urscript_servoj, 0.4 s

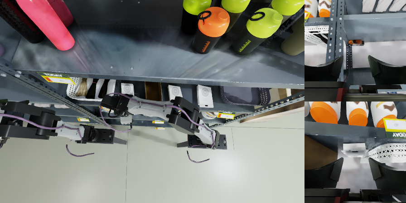R joints 75 128 102 -49 23 -116, 220 145 55, 43 11 -90, -15 99 5, 87. L joints 91 92 90 -86 28 -89, 107 594 221, 47 4 -88, 0 100 5, 87. Camera -59 -11 831, 31 1 -95, 5 -100 0
servoj([1.3075, 2.2405, 1.7727, -0.8631, 0.3998, -2.0190]) # right
rq_move(0) # right
servoj([1.5882, 1.5996, 1.5628, -1.4955, 0.4932, -1.5481]) # left
rq_move(0) # left

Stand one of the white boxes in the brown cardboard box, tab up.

servoj([1.3048, 2.3291, 1.8004, -0.8760, 0.3999, -2.0361]) # right
